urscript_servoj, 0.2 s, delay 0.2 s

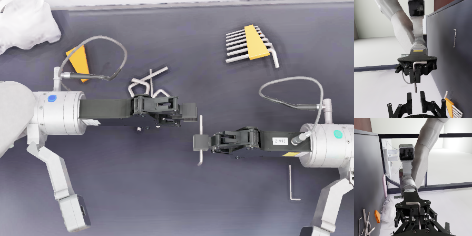R joints 43 33 -76 -61 -69 -48 -58, 398 -3 130, 1 99 14, 1 -14 99, 3. L joints -57 37 91 -59 59 -50 53, 438 15 132, -2 -100 0, 0 0 -100, 15. Camera 287 4 720, 24 4 -97, -1 -100 -4
servoj([0.7499, 0.5734, -1.3296, -1.0686, -1.2025, -0.8391, -1.0040]) # right
rq_move(246) # right
servoj([-1.0017, 0.6481, 1.5877, -1.0275, 1.0222, -0.8745, 0.9187]) # left
rq_move(199) # left

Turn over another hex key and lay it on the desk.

servoj([0.8029, 0.7170, -1.3103, -1.3339, -0.9735, -0.8360, -0.4773]) # right
rq_move(255) # right
servoj([-1.0458, 0.7416, 1.5985, -1.0828, 1.0617, -0.8924, 0.8713]) # left
rq_move(218) # left
